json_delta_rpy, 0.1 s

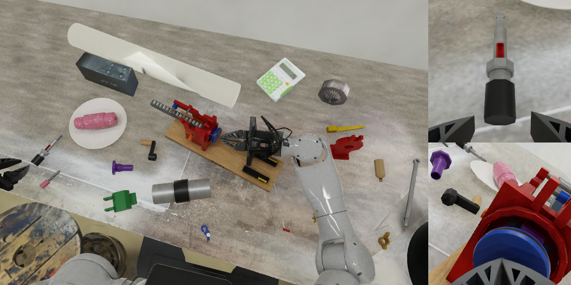R 480 23 105, 0 97 -25, 87 13 48, 0. L 259 641 57, 67 -23 -71, -32 -95 0, 46. Camera 105 -29 965, 38 9 -92, 23 -97 0

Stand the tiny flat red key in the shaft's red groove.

{"left": {"position": {"x": 3.5, "y": 0.3, "z": -5.3}, "rotation": {"roll": 0.2, "pitch": 0.1, "yaw": 0.2}, "grip": 0.52}}
